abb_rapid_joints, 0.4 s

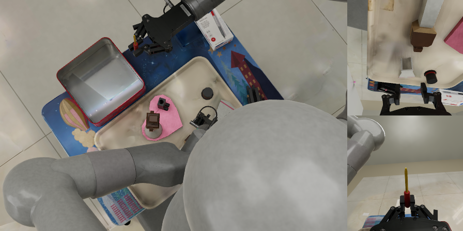R joints 55 50 -91 -82 71 -28 55, 378 -28 378, -3 100 -3, 100 2 -4, 9. L joints -52 6 124 -94 95 -25 -40, 176 -111 82, 15 -40 -90, 94 35 1, 38. Camera 107 74 1241, 13 -9 -99, -59 -81 0
T_ROB_R: MoveAbsJ [55.4,50.1,-91.3,-81.9,71.2,-27.7,55.0], vmax, fine, tool0;
T_ROB_R: g_MoveTo 9.0;
T_ROB_L: MoveAbsJ [-52.3,5.9,123.7,-93.6,95.1,-24.8,-39.5], vmax, fine, tool0;
T_ROB_L: g_MoveTo 38.1;

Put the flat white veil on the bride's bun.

T_ROB_R: g_MoveTo 2.9;
T_ROB_L: MoveAbsJ [-49.9,6.6,122.2,-92.4,97.8,-26.1,-38.4], vmax, fine, tool0;
